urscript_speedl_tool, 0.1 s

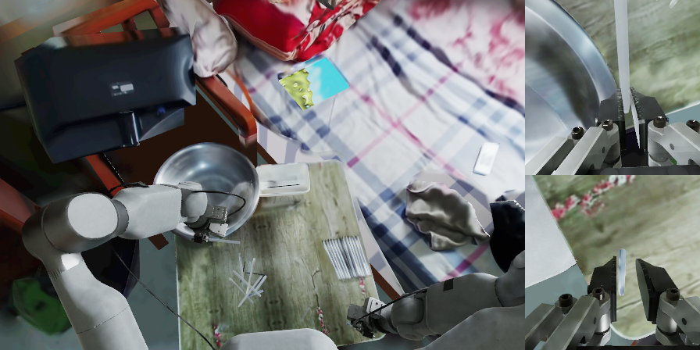R 280 1251 117, -22 97 6, 30 1 95, 19. L -178 1187 357, 0 100 -1, -16 -1 -99, 7. Camera 1336, 0 90 44, 100 0 0

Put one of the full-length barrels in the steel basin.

speedl(in_tool([0.000, 0.000, 0.000, 0.00, 0.00, 0.00]), a=5) # right
rq_move(206) # right
speedl(in_tool([-0.077, -0.124, 0.013, 0.00, 0.00, 0.00]), a=5) # left
rq_move(255) # left
